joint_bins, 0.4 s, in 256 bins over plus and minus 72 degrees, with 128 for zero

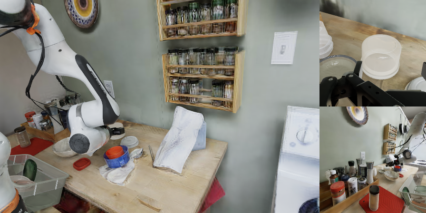R joints 8 12 -7 -154 148 121 8, 514 105 78, 81 46 -37, 50 -87 0, 88. Camera -65 -592 522, 77 52 -37, 53 -84 -9

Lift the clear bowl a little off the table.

129 132 129 132 131 128 127 255
